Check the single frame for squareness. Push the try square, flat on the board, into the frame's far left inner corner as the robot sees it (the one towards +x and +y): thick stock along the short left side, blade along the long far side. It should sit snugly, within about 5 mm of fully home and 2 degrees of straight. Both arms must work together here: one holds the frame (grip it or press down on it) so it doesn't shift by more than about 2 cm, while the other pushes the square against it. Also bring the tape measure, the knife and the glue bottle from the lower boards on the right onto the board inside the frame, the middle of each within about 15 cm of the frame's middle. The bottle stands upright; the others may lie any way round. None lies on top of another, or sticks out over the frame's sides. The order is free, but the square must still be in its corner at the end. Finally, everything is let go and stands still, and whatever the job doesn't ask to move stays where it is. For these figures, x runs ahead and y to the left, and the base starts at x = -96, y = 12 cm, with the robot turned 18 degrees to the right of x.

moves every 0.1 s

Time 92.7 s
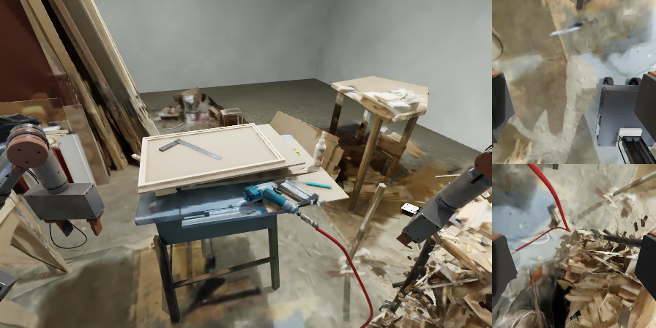C534 R618633360499596528578484560072e660617306 L392632360501600501600499502072e355610315 E500534

R499500503500501501500e498500502 B500500502
R496498510500503503500e492501506 L502499501
R491497520499506505500e484500512 L502499501
R485496529498509507500e476499518
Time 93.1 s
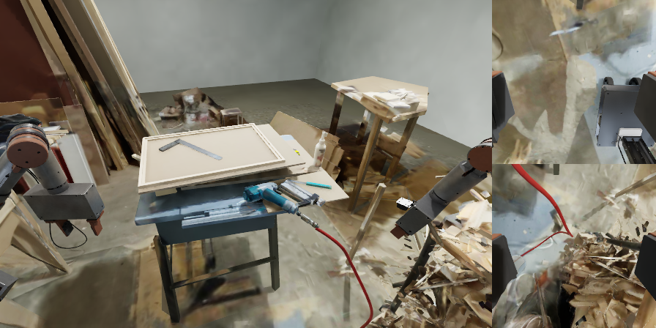C534 R615632366496596527582488555072e655617309 L392632360501600501600499502072e355610315 E500534

R480495536497511509500e469497523
R475495538496511509500e463494526
R470495539494511508500e458490528
R464495539493511507500e454484529
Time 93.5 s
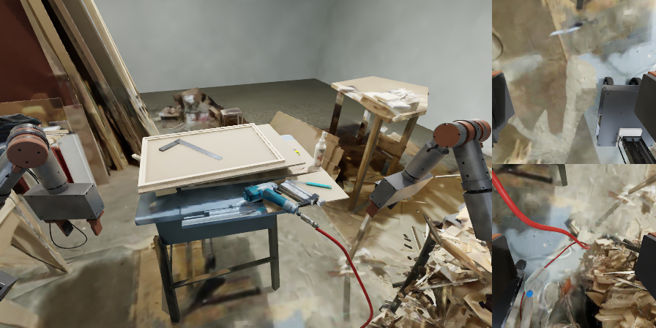C534 R604631383488597520591502540072e639614319 L392632360501600501600499502072e355610315 E500534

R460496536493510505500e452480528
R456495531492508503500e450476526
R454495525492506501500e449471524
R455493518493504498500e452469519
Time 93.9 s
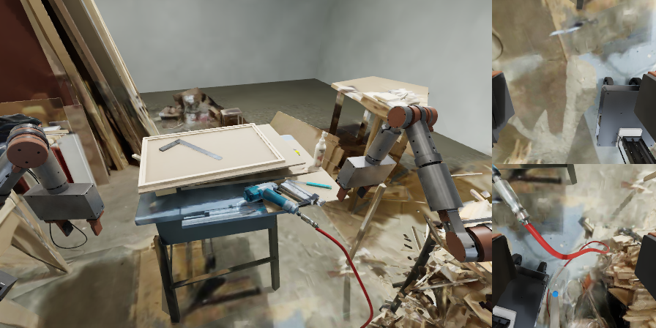C534 R587631396488599510595508529072e619604330 L392632360501600501600499502072e355610315 E500534

R457492512493503496500e454467516
R460491507494502495500e458468512
R467491503496501495500e465471508
R472491500497500495500e470475505
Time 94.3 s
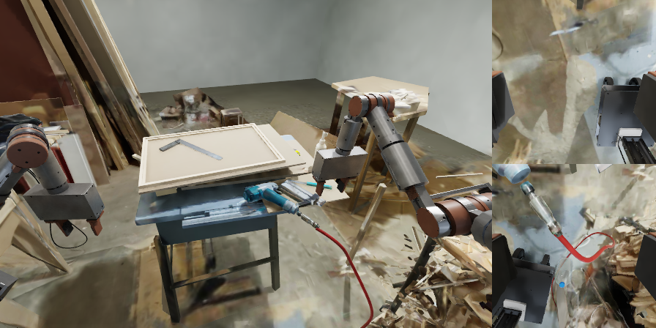C534 R572628399497600502597502526072e603592335 L392632360501600501600499502072e355610315 E500534

R481493499497500496500e478481503
R489495499e487488502
R494497499e495496500
R498498500
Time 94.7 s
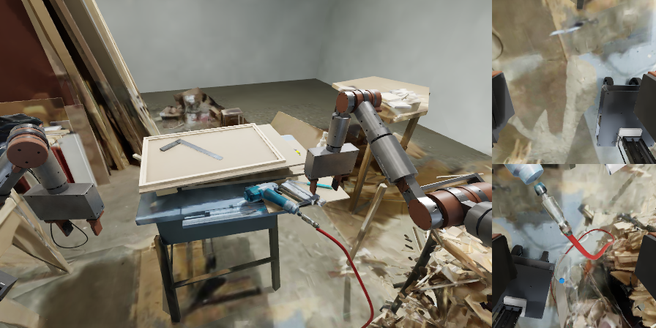C534 R568627398500600500597500526072e598587335 L392632360501600501600499502072e355610315 E500534

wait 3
B505501501
B510502501
B515503501
B518504501
